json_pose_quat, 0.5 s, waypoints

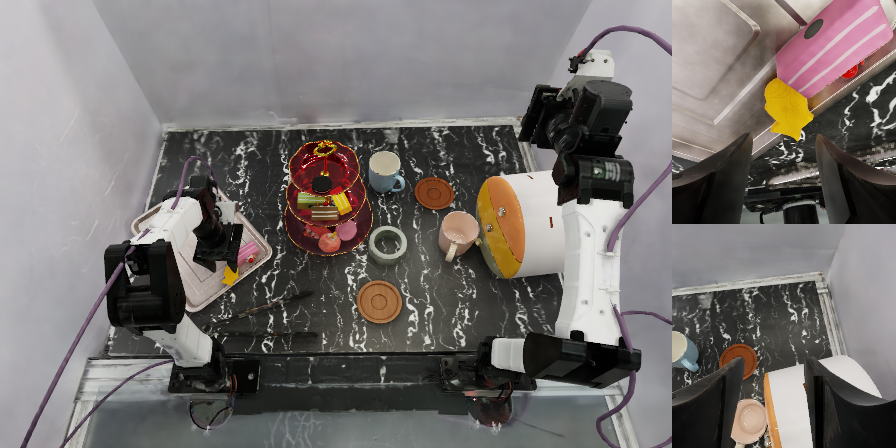R 379 -361 408, 94 -13 -32, -14 -99 0, 48. L 255 304 54, 4 -9 -100, -8 -99 9, 49. Camera -161 9 965, 50 2 -86, -1 -100 -3
{"right": {"position": [0.379, -0.361, 0.408], "rotation": [0.041, 0.810, -0.057, 0.582], "gripper": 0.048}, "left": {"position": [0.255, 0.304, 0.054], "rotation": [0.044, 0.998, -0.037, 0.023], "gripper": 0.049}}

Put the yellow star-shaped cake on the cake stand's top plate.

{"right": {"position": [0.379, -0.360, 0.408], "rotation": [0.044, 0.809, -0.059, 0.584]}, "left": {"position": [0.257, 0.301, 0.019], "rotation": [0.044, 0.995, -0.041, 0.075], "gripper": 0.044}}
